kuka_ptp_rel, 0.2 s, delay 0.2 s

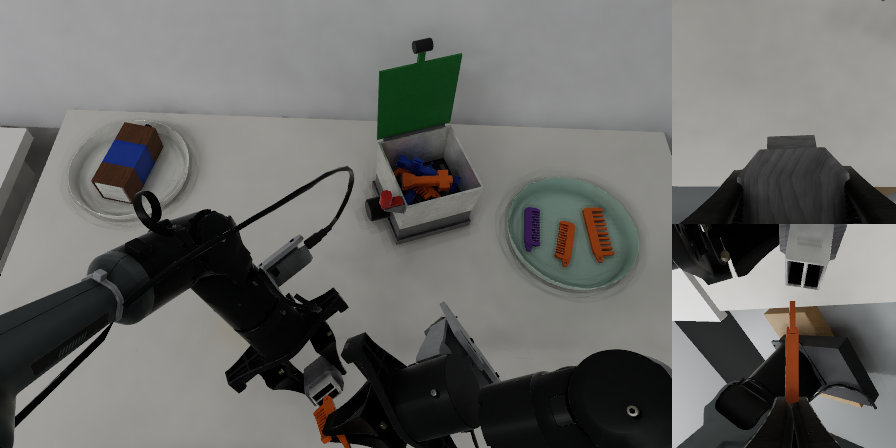R joints 38 82 -58 55 54 37, 172 34 194, -15 75 -64, -49 -62 -61, 4. L joints -28 104 -65 -40 62 -37, 243 60 92, -26 -53 -81, 60 -75 29, 39. Camera 89 31 688, 50 4 -86, 7 -100 0

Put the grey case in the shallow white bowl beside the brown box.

R: PTP_REL {A1 -0.10, A2 0.13, A3 -0.07, A4 0.03, A5 0.04, A6 -0.12}
R: GRIP(0.0)
L: GRIP(0.0)
